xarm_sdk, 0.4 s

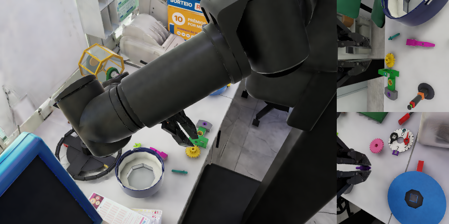R 217 -118 59, 7 22 -97, -94 -30 -14, 12. L 127 112 107, -65 1 -76, -1 -100 0, 29. Camera -21 596 847, 27 -58 -77, -90 -43 0
right.set_servo_cartesian([217.3, -117.5, 58.6, -171.9, 10.9, -70.9])
right.set_gripper_position(103)
left.set_servo_cartesian([127.3, 111.7, 107.2, 179.9, 40.2, -0.9])
left.set_gripper_position(236)

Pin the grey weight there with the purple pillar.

right.set_servo_cartesian([201.0, -108.5, 64.2, -160.7, 9.1, -55.1])
right.set_gripper_position(0)
left.set_servo_cartesian([127.3, 111.8, 107.3, 179.9, 40.2, -1.0])
left.set_gripper_position(239)
